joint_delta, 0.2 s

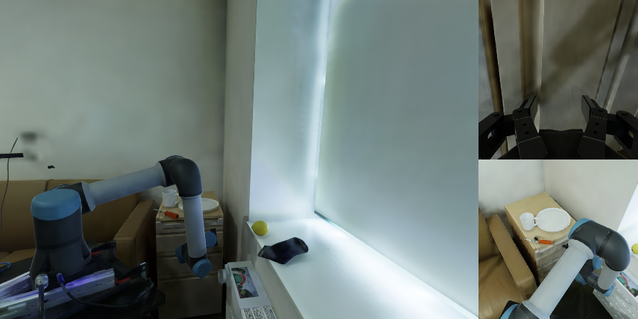R joints -200 -12 96 -192 -25 19, 668 135 73, 43 81 -40, -19 -35 -92, 55. Camera -204 -851 713, 78 61 -13, 61 -79 1

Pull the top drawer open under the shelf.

R496501503503500494501
